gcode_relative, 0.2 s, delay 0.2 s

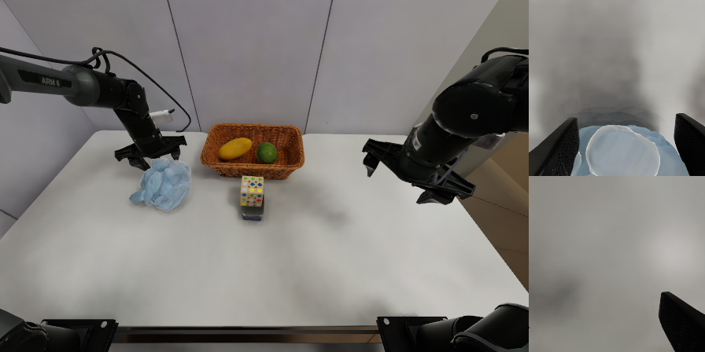R 250 -283 177, 26 -22 -94, -66 -75 0, 91. L 406 264 62, 12 5 -99, 38 -93 0, 71. Camera 0 -10 483, 66 -3 -75, -1 -100 2

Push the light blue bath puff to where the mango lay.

T1 G91 G1 X0.0 Y0.0 Z0.0 A0.0 B0.0 C0.0 S91.5
T2 G91 G1 X-27.1 Y-11.3 Z0.9 A0.0 B0.0 C0.0 S70.2
